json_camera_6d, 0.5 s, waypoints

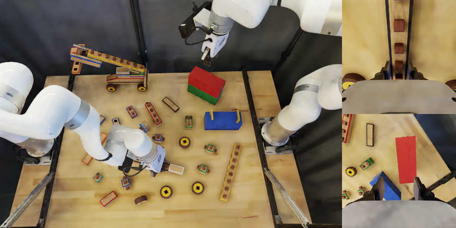R 155 -217 866, -2 42 91, 62 -71 35, 51. L -39 227 970, 27 49 83, 27 -86 42, 31. Camera 988, -2 -44 -90
{"right": {"position": [0.155, -0.217, 0.866], "rotation": [-0.788, -0.565, 0.245, 0.616, -0.708, 0.347], "gripper": 0.051}, "left": {"position": [-0.039, 0.227, 0.970], "rotation": [-0.923, -0.115, 0.367, 0.275, -0.865, 0.420], "gripper": 0.031}}

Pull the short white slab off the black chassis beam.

{"right": {"position": [0.124, -0.101, 0.876], "rotation": [-0.963, 0.167, -0.210, -0.234, -0.906, 0.353], "gripper": 0.049}, "left": {"position": [-0.039, 0.227, 0.970], "rotation": [-0.923, -0.115, 0.367, 0.274, -0.865, 0.420], "gripper": 0.019}}
